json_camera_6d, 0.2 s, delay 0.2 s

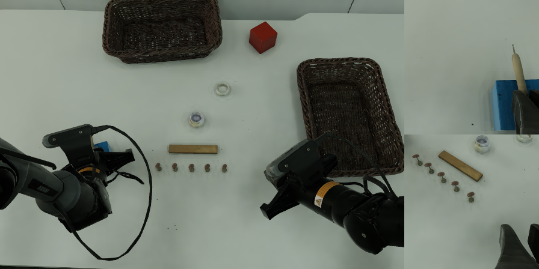R 139 72 675, -42 -20 88, 80 -55 25, 19. L -228 40 745, -23 -30 93, 94 -30 13, 8. Camera 751, -3 -45 -90
{"right": {"position": [0.139, 0.072, 0.675], "rotation": [-0.433, -0.811, -0.393, 0.798, -0.548, 0.252], "gripper": 0.019}, "left": {"position": [-0.228, 0.040, 0.745], "rotation": [-0.239, -0.904, -0.355, 0.944, -0.302, 0.132], "gripper": 0.008}}

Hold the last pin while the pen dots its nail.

{"right": {"position": [0.139, 0.072, 0.675], "rotation": [-0.433, -0.811, -0.393, 0.798, -0.548, 0.252], "gripper": 0.020}, "left": {"position": [-0.224, 0.044, 0.755], "rotation": [-0.239, -0.904, -0.356, 0.947, -0.297, 0.120], "gripper": 0.000}}
